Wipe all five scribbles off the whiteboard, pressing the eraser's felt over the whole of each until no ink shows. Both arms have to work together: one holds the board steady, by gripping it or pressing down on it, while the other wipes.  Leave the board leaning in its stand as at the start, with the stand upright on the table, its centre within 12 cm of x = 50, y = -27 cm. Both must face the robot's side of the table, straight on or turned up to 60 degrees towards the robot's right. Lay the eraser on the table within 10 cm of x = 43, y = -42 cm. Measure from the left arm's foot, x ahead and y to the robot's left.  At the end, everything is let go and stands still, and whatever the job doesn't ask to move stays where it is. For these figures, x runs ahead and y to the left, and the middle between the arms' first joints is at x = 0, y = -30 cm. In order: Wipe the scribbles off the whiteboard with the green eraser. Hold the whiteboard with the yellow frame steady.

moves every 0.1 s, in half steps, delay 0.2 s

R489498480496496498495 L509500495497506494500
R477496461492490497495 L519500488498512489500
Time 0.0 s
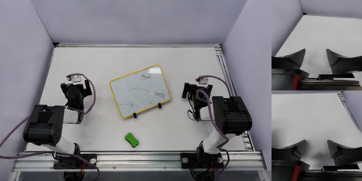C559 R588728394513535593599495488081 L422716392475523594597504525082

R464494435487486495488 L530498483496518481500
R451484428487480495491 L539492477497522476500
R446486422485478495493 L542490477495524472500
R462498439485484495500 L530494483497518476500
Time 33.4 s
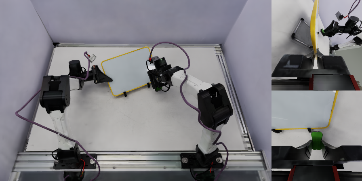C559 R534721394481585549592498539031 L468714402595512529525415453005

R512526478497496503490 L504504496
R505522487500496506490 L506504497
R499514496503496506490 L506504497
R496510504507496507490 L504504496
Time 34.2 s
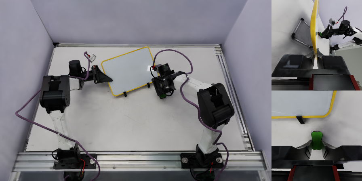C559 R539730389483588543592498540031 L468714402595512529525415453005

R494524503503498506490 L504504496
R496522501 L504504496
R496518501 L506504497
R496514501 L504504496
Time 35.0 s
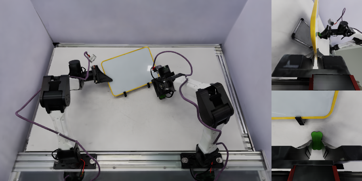C559 R538732390481587545591499541031 L468714402595512529525415453005

R499504499 L506504497
R500504497 L506504497
R502504496 L504504496
R502504496 L504504496
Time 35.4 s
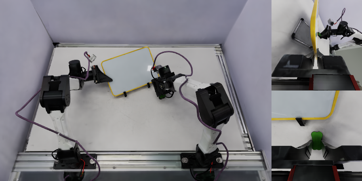C559 R538732390480587545591500541031 L468714402595512529525415453005

R502504496 L506504497
R502502496 L504504496
R502502496 L504504496
R502502496 L506504497
R502502496 L506504497
R502502496 L504504496
R502502496 L504504496
R502502496 L506504497
R502502496 L504504496
R502502496 L504504496
R502502496 L506504497
R502502496 L506504497
L506504497
L504504496
R500502497499500499525 L506504497500502500540
R500502497499500499525 L506504497500502500540
R500502497499500499524 L504502496499502499540
L506486495499504496525
R504500502 L506476495500504497520
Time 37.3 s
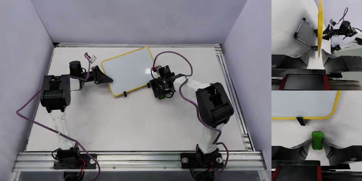C559 R537733389479587544591501542054 L468718402594514530527416453046

R504500502 L506476495500504497511
R504500502 L504478496
L503478497
L502478496
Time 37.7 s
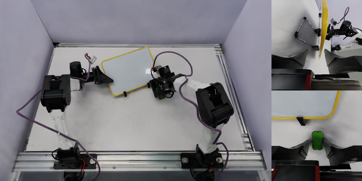C559 R537733389479587544591501542054 L468718402594514530527416454066

R503486500 L489478491
R503470500 L478482488
R506448495 L460488480
R506428492 L447500476
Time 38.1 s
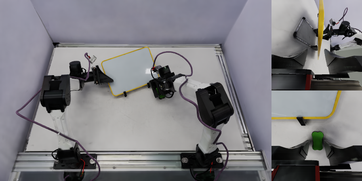C559 R538733389479588544591501542054 L468715401595513529525415454066

R504414496506502503500 L441506475
R497414508514502506500 L458508479
R492408518518502508500 L470508479
R491414520520500509500 L477506481
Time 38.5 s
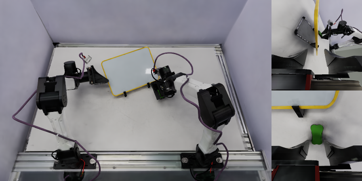C559 R541729383483591537591500541055 L460715399595513530526415454066

R491418520518502510500 L474504484
R489420521520502509500 L472498488
R488422522520500509500 L473494492507502499500
R488424522520500509500 L476492495507502499500
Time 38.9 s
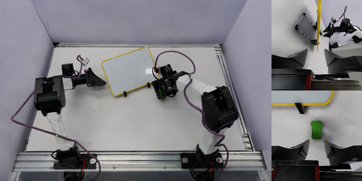C559 R542726382484592537591500541055 L458716396595513529525414456066

R488426525521502511500 L476490498510502499500
R486424524521502511500 L476490498508502500500
R486428526521502511500 L480490499508502500500
R486434529521502511500 L486490500507502499500
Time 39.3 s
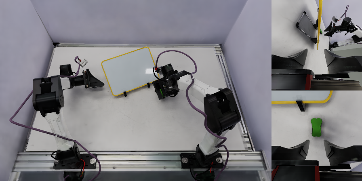C559 R543724380484592537591499541055 L456717395595513529525414456066

R485438531521500511500 L490492498507502499500
R483440532521500511500 L492492500506500497500
R483440532521500511500 L491492503507500499500
R482440533521502511500 L491492503507500499500
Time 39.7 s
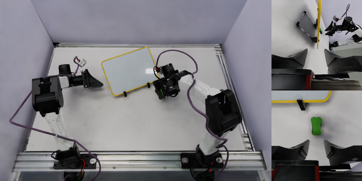C559 R543723380484592537591499541055 L455716395595514528526414456066

R483446532518502510500 L491492503
R488464525514502509500 L494494503
R493488512507500504500 L499496501
R497504506 L500496503
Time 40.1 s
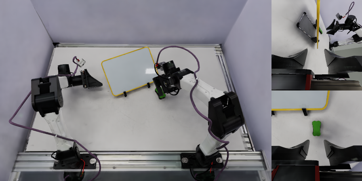C559 R541715383481588544591499541055 L454716395595513529525415454066

R497506503
R499508501
R499508499
R500508497
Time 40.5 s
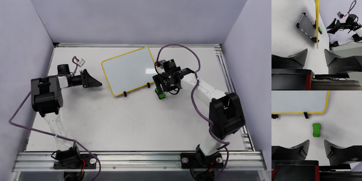C559 R541714384480587546591499541055 L454715395595512529525415453066

R500510494
R500510494
R500510494
R503510494
R503510494
R503508494
R502506496
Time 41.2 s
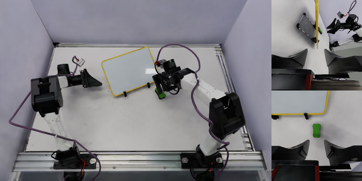C559 R541714385480587546591499541055 L454715395595512529525415453066

R501504499
R501504499
hold
hold
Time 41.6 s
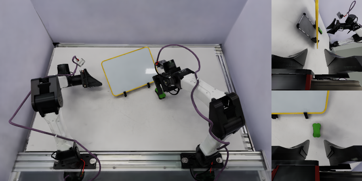C559 R541715384480587546591499541055 L454715395595512529525415453066

hold
hold
hold
hold
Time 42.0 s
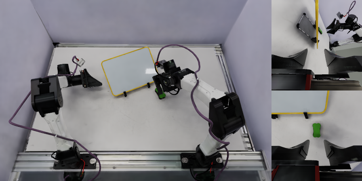C559 R541715384480587545591499541055 L454715395595512529525415453066

hold
hold
hold
hold
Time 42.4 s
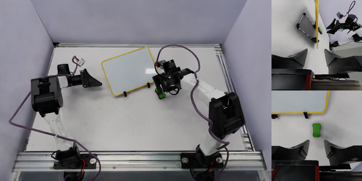C559 R541715384480587545591499541055 L454715395595512529525415453066

done
